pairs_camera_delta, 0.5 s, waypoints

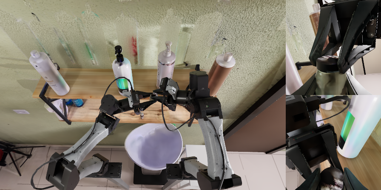R 52 0 675, -89 -8 45, 26 -89 37, 27. L 43 12 704, 96 -26 -7, 22 92 -33, 32. Camera 990, -2 -55 -83

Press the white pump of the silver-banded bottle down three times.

R: position x=+0 y=+5 z=+4 rotation rx=-4.2 ry=+7.5 rz=+17.9 grip=-3 | L: position x=+0 y=+2 z=-1 rotation rx=+3.3 ry=-9.7 rz=-26.2 grip=-6
